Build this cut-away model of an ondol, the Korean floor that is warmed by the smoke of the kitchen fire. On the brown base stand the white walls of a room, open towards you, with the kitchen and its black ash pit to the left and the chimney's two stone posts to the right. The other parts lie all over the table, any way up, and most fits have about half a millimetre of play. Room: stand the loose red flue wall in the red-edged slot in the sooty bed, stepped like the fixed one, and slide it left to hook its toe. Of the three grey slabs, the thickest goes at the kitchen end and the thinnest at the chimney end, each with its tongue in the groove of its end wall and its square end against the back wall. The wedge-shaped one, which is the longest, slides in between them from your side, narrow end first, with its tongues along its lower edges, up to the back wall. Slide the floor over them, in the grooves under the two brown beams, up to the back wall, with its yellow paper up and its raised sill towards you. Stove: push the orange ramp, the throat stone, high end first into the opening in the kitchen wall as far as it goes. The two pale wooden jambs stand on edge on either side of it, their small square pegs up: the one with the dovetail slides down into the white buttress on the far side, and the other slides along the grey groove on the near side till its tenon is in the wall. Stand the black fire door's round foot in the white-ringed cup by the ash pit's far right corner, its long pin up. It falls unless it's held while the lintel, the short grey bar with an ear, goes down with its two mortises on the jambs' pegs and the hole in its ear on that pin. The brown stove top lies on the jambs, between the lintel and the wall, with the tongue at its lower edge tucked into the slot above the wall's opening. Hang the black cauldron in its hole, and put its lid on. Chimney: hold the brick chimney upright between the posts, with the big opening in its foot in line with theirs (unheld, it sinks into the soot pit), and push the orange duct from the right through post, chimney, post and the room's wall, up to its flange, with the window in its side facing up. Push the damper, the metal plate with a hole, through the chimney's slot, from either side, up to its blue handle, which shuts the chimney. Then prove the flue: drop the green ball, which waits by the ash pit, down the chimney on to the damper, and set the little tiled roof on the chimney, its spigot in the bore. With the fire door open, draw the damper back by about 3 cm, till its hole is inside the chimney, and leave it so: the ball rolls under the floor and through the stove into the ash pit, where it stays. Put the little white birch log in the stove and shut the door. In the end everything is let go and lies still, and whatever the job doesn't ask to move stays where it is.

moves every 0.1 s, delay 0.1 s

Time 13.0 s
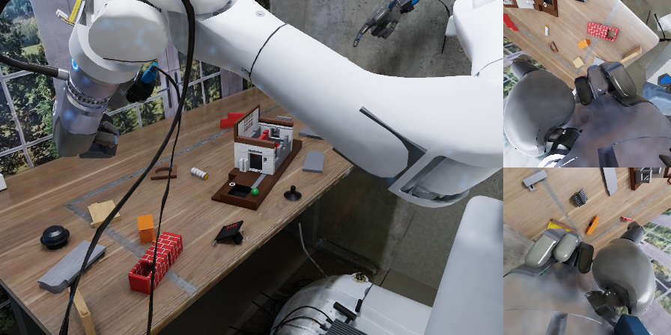C528 R599564604453576456491446416095e694535533 L452558396535564569425563480095e548536331

R475508492505495497500
R470511494508495497500
R465514489509493496500
R476509492506495498500
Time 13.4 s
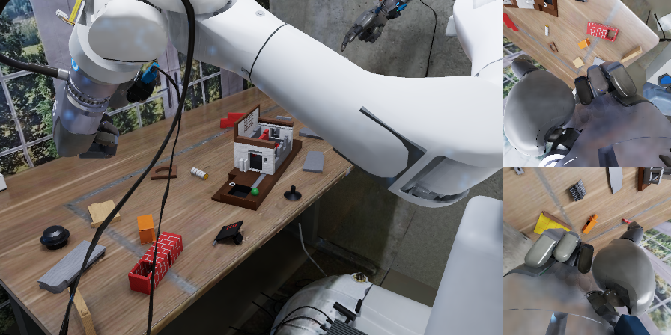C528 R589568602460583460495455411095e691534536 L452558396535564569425563480095e548536331

R476509492506496498490
R470511493508495497490
R465513489508493496500
R476508492505495497500
